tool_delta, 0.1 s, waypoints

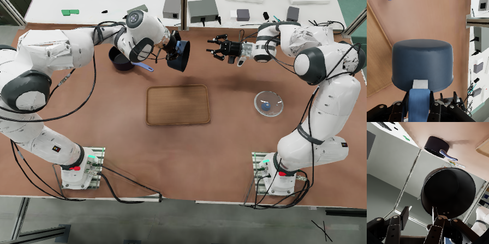R 145 890 812, -99 -3 12, -12 41 -90, 45. L -12 819 713, 42 84 34, 24 -47 85, 36. Camera 1153, 1 93 38, 100 -1 0

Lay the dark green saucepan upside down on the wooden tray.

R479525436494501485499 L498508522503504512465
